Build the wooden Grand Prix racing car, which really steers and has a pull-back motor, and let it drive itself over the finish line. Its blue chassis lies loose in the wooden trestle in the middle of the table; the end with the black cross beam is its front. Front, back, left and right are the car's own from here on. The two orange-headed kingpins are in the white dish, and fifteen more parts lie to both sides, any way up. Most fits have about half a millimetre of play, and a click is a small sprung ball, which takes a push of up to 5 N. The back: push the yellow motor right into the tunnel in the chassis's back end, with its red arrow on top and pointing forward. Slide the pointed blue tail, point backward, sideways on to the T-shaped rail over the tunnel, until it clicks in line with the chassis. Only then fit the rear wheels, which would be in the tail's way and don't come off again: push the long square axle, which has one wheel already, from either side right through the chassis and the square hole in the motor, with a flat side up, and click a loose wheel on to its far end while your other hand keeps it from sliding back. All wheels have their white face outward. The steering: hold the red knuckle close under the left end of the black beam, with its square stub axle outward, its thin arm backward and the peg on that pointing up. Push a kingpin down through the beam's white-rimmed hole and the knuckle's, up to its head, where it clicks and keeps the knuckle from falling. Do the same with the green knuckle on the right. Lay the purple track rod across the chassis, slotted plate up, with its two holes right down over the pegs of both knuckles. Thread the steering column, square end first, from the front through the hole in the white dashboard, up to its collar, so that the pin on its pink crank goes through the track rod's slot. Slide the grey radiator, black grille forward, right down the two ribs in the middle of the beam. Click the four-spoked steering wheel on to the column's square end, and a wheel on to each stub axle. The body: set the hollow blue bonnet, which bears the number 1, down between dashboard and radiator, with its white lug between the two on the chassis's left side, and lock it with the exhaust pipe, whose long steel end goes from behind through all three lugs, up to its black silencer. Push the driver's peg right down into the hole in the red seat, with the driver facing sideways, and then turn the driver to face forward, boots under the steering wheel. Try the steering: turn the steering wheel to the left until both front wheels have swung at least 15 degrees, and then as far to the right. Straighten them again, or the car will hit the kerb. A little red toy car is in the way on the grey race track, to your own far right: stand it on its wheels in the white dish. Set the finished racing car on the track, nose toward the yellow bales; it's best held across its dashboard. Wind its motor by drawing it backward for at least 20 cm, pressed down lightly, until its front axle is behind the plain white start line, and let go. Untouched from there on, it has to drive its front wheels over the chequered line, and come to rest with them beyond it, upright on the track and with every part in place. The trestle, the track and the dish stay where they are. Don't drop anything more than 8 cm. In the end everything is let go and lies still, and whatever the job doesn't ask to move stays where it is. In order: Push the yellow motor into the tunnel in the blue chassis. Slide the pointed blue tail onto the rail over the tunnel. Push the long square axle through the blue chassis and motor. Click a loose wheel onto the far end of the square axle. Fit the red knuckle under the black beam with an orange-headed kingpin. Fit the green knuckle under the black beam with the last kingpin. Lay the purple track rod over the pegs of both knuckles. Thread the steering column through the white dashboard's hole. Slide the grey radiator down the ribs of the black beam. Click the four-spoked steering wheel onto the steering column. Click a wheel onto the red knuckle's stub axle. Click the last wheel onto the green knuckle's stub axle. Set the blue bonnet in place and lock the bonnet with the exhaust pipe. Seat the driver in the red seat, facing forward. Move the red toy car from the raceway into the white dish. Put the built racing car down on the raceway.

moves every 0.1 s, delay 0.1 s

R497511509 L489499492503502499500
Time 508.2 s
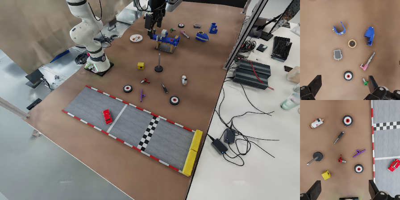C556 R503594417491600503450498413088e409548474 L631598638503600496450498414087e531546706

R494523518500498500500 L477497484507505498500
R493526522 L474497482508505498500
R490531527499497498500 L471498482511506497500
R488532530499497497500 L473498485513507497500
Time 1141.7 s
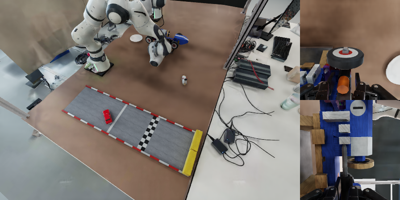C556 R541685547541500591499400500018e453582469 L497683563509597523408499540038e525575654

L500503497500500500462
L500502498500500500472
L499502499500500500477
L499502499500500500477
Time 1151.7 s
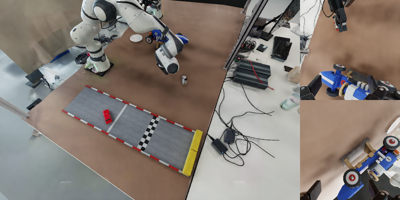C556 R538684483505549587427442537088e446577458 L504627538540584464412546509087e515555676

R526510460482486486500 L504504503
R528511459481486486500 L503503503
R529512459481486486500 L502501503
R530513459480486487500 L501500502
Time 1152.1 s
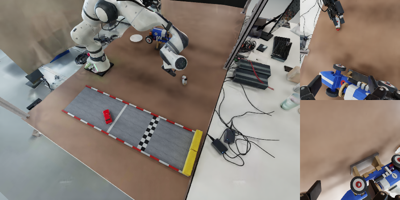C556 R543684470500564577415459534088e448579459 L505629539541584463412546508087e515555676

R530514459480485487500
R530515459480485488500
R531515459480485488500
R531516459480485489500
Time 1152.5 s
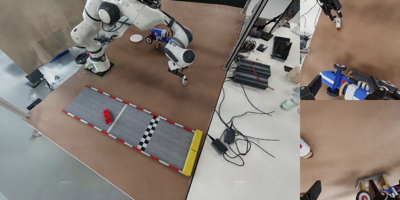C556 R550686458498579562407476528088e450582460 L505628539541583463412547508087e515555677

R531516459480485489500
R531517460479485490500
R531519461479485490500
R530522465482486492500
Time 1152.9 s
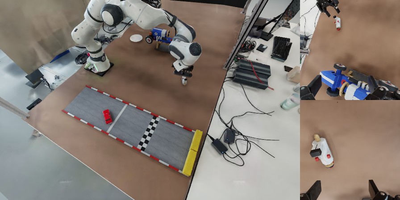C556 R556688446498590543402490517088e453586461 L505628539541583463412547508087e515555677

R527524470485488493500
R524525475488491494500
R521524478491493495500
R517519485494495496500
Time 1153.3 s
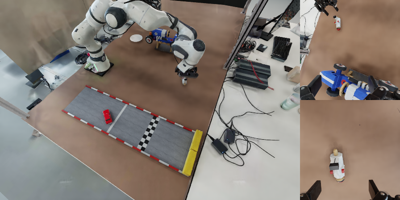C556 R561693438499595530400496508088e456590462 L505628539541583463412547508087e515555677

R514517491496496497500
R511516495497497498500
R510517498498498498500
R509517499
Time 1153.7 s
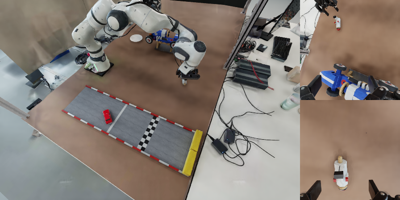C556 R563696437499596527400498505088e458594462 L505628539541583463412547508087e515555677

R508518500
R508518500
R508516500
R507513499
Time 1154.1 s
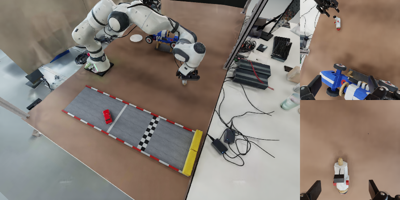C556 R563699437499596527400498505088e458595462 L505628539541583463412547508087e515555677

R507510499
R507507499
R507506499
R507506499
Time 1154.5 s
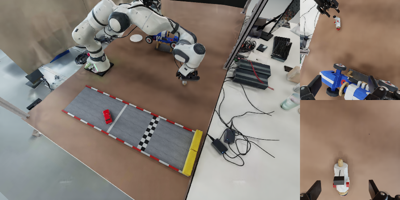C556 R564700437499596527400498505088e459596462 L505629539541584463412547508087e515555677

R506507500
R504506500
R503503501
R502500501
